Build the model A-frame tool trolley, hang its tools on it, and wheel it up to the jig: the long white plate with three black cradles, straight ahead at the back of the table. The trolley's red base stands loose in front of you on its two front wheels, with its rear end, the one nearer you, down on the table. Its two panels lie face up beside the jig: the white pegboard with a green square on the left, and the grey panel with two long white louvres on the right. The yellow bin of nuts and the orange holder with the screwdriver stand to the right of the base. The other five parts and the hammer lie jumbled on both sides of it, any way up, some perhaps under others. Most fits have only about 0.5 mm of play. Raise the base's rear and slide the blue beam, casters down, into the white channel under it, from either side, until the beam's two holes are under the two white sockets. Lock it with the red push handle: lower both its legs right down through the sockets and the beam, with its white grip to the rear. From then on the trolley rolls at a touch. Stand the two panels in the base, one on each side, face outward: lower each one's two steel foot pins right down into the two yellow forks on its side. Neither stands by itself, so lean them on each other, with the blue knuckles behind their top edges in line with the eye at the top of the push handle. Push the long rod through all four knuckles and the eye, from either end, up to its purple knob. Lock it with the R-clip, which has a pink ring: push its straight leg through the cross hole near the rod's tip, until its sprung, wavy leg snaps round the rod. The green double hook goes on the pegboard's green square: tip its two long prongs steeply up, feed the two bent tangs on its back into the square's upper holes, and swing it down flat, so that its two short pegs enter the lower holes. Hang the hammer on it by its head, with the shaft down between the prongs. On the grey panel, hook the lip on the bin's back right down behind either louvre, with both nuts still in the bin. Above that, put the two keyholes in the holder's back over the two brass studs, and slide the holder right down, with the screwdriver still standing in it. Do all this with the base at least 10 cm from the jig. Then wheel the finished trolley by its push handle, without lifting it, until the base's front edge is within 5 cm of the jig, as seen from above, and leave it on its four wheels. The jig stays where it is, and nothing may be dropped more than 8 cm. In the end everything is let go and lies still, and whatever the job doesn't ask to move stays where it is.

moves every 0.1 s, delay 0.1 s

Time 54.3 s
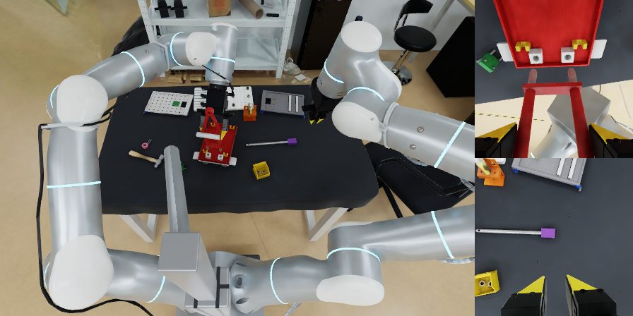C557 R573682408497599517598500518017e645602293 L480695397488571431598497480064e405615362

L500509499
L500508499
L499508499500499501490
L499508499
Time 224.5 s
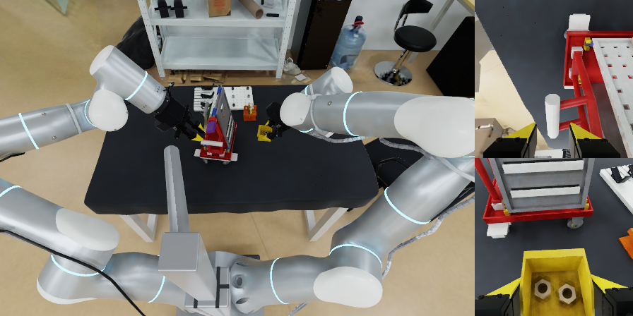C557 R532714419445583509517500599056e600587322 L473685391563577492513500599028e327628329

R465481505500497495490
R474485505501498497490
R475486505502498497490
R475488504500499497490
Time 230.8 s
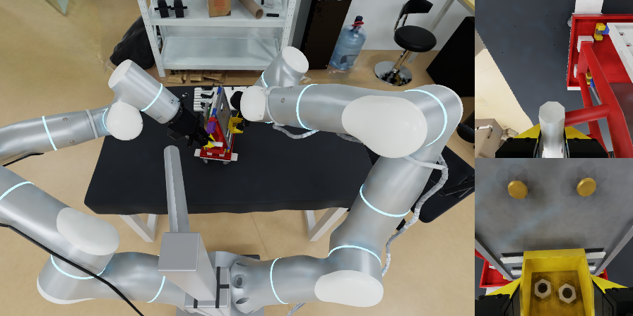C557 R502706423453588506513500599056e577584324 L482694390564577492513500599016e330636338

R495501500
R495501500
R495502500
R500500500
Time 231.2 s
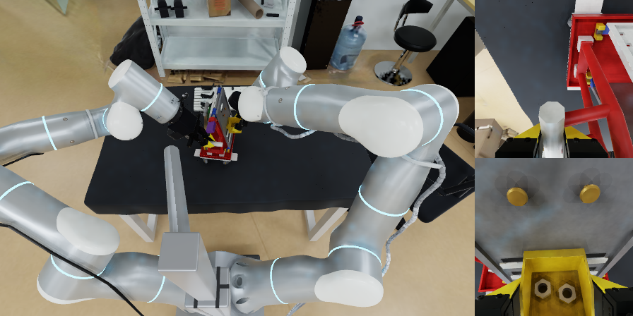C557 R501706423453588507514500599056e576584325 L482694390564577492513500599016e330636338

R500500500
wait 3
R500502499
R501504499
R501506499
R501507498
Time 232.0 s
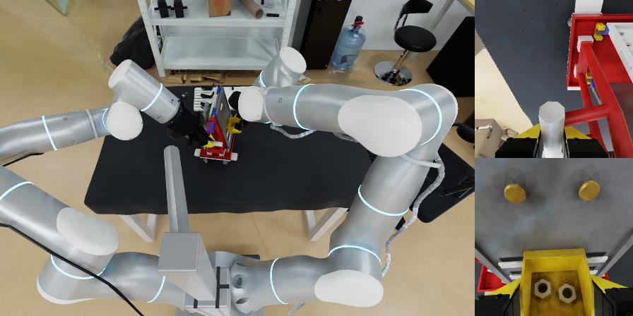C557 R501706424453588507513500599056e575585325 L482694390564577492513500599016e330636338

R501508497
R501508497
R501508497
R502508497
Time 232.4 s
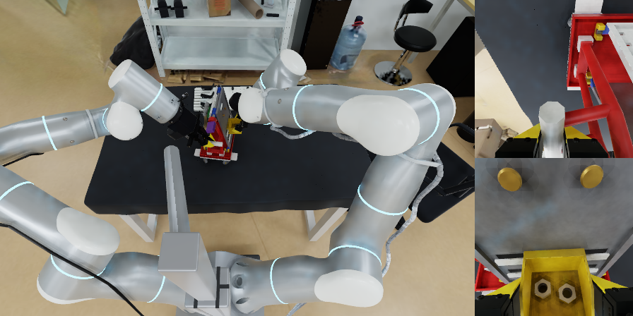C557 R501708424453588507513499599056e575585326 L482694390564577492513500599016e330636338

R500500500
R500500500500500500490
hold
hold
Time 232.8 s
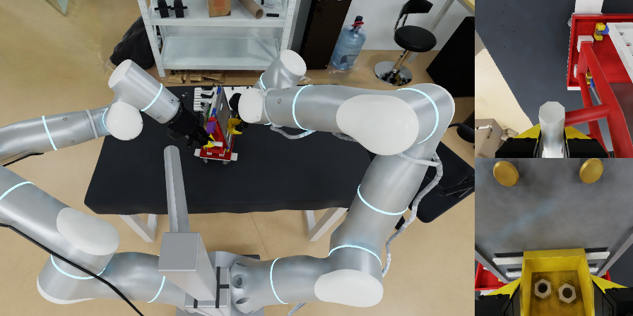C557 R501708424453588507513499599056e575585326 L482694390564577492513500599016e330636338

hold
hold
R501501499
R503500499
R504500499
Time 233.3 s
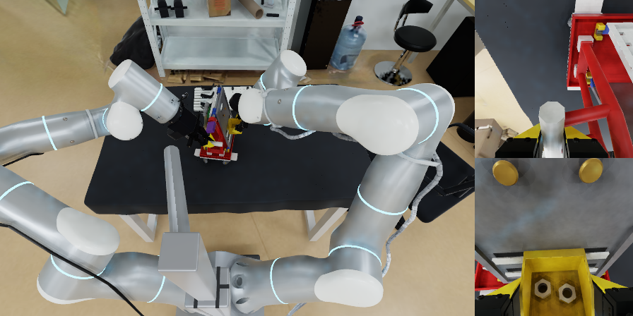C557 R501709424453588507513499599056e575585326 L482694390564577492513500599016e330636338

R504499500
R503500500
R500500500
hold
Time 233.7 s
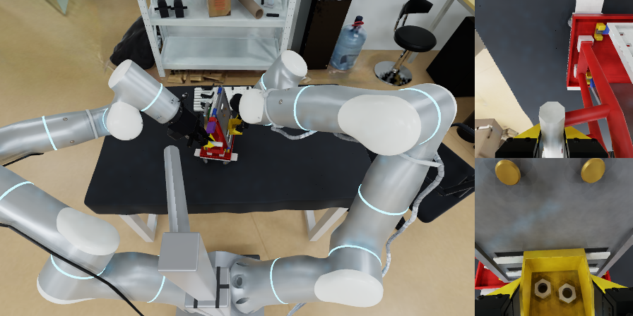C557 R502708423453588507513499599056e576585326 L482694390564577492513500599016e330636338

hold
hold
hold
R501502500
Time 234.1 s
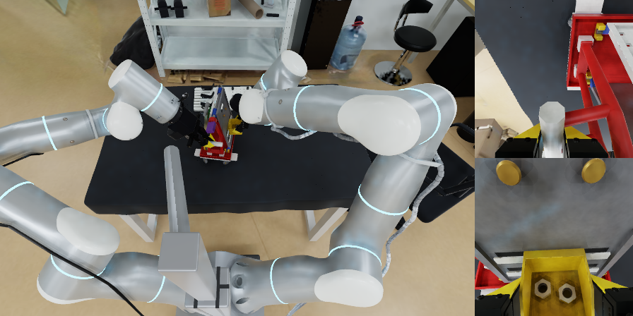C557 R502708423453588507513499599056e576585326 L482694390564577492513500599016e330636338

R501503500
R501505499
R500506499
R501505498
R500500500
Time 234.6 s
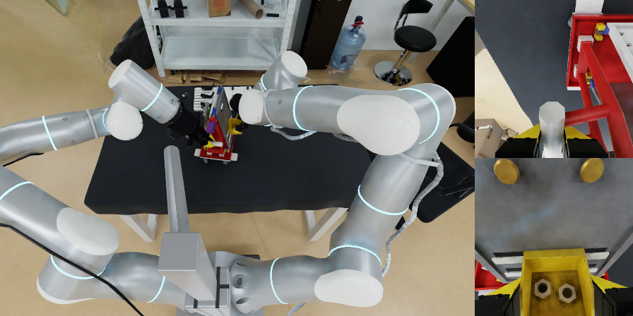C557 R502709424452588508514498599056e575585326 L482694390564577492513500599016e330636338

R500500500500500500490
hold
hold
hold
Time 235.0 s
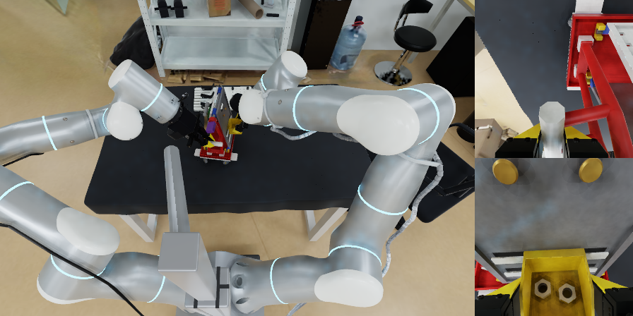C557 R502709424452588508514498599056e575585326 L482694390564577492513500599016e330636338

hold
R500501499500500500518
R500501499500500500518
R500501499500500500514
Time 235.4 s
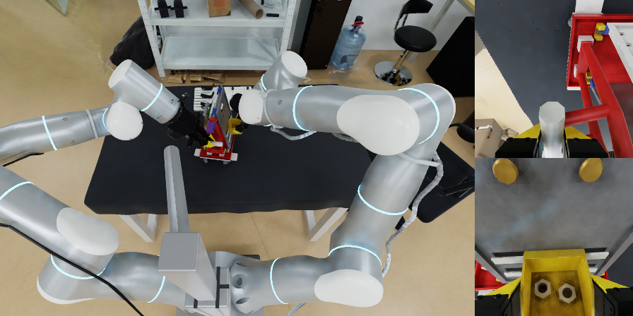C557 R502709424452588508514498599064e575585326 L482694390564577492513500599016e330636338

hold
hold
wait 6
R508484499
R517469498
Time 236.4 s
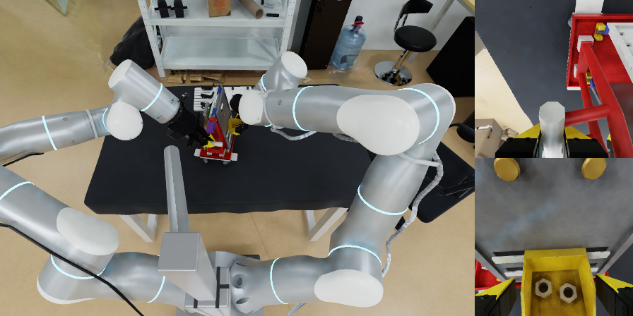C557 R502709423453588508513499599072e576585325 L482694390564577492513500599016e330636338

R522457500
R523457501
R514474501
R506489502
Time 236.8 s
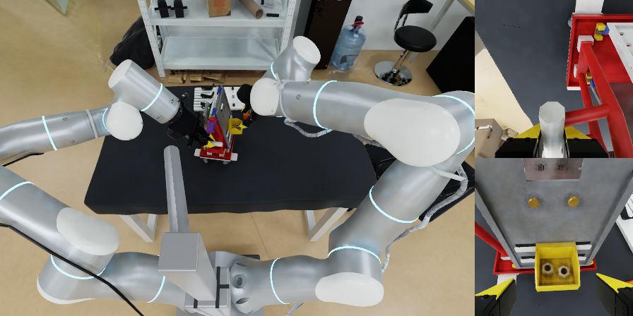C557 R509695422453588508513498599072e584581318 L482694390564577492513500599016e330636338

R502499500
R502500499
hold
hold
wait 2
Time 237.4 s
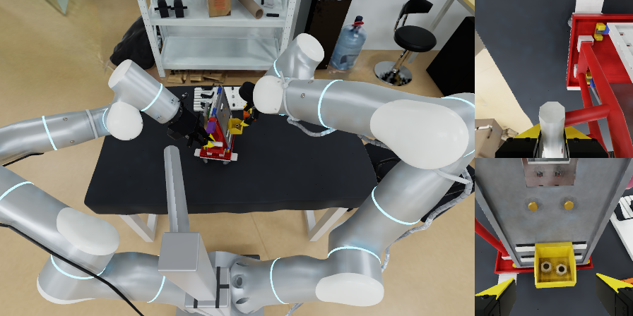C557 R510693422452588508514498599072e586581317 L482694390564577492513500599016e330636338

hold
R500500501e500500501
R502501502499501499500e500501502
R504503505499503498500e500501503
R506503508499505498500e499502504
R507504510499506497500e499502505
R509505512499507496500e499503506
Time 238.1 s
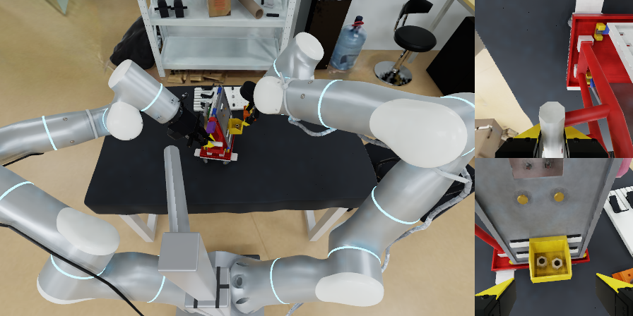C557 R512694424456589509519500598072e586581318 L482694390564577492513500599016e330636338

R510506513499508496500e500503507
R512507515499509495500e500504508
R513507516499510495500e500504509
R512507517500511495500e500505510
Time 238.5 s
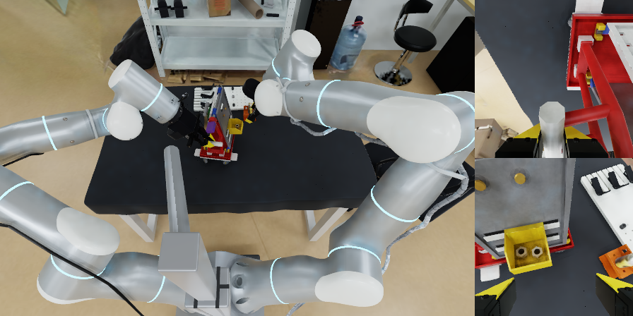C557 R517697429463592512532500595072e586583320 L482694390564577492513500599016e330636338

R512508518500512495500e500505511
R512509517500512495500e500506511
R513510518500513495500e500506512
R512509518500514496500e500507513
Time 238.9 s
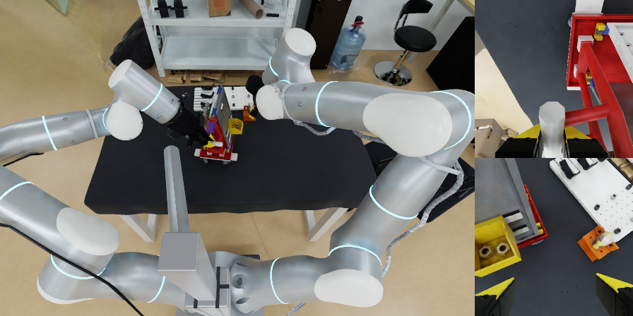C557 R523699436474595518550497587072e586585324 L482694390564577492513500599016e330636338

R510509519501514496500e500508513
R509509519502514496500e501508513
R507509518502514497500e501508514
R506510517502514498500e502509514
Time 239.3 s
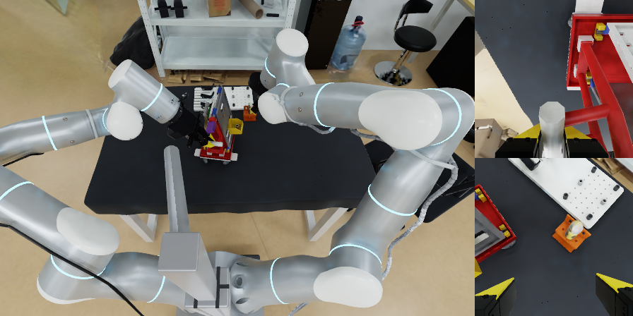C557 R527702444484596525568492573072e587587329 L482694390564577492513500599016e330636338

R504510517503514498500e502509514
R502510516503513499500e502509514
R500511514504513500500e502510513
R500511514504513500500e502510513
